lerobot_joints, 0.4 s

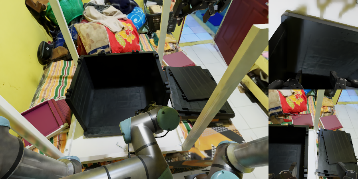R joints -44 -82 -52 -119 66 -135, 442 -192 668, 48 -10 -87, -6 -100 7, 81. L joints 13 -95 119 -117 -52 -86, 385 -49 231, 61 10 -79, -17 99 0, 60. Camera 10 60 871, 63 -9 -77, -14 -99 0
{"right_j1.pos": -43.7, "right_j2.pos": -82.4, "right_j3.pos": -52.2, "right_j4.pos": -118.6, "right_j5.pos": 65.8, "right_j6.pos": -134.6, "right_grip.pos": 92, "left_j1.pos": 12.9, "left_j2.pos": -95.4, "left_j3.pos": 119.0, "left_j4.pos": -116.6, "left_j5.pos": -52.1, "left_j6.pos": -85.6, "left_grip.pos": 68}

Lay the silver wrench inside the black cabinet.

{"right_j1.pos": -46.4, "right_j2.pos": -88.8, "right_j3.pos": -68.4, "right_j4.pos": -98.9, "right_j5.pos": 61.4, "right_j6.pos": -134.4, "right_grip.pos": 76, "left_j1.pos": -1.1, "left_j2.pos": -81.6, "left_j3.pos": 122.9, "left_j4.pos": -111.5, "left_j5.pos": -46.9, "left_j6.pos": -114.8, "left_grip.pos": 68}
